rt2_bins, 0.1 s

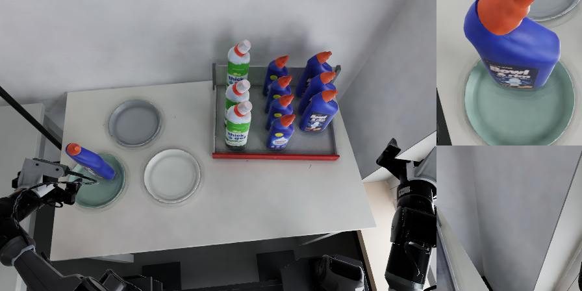R 229 -431 345, 76 -46 -46, -52 -86 0, 93. L 275 397 212, 62 -14 -77, -30 -95 -7, 93. Camera 18 12 974, 39 -3 -92, -8 -100 0

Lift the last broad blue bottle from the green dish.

0 128 128 128 128 128 128 0 128 128 128 128 128 128 0
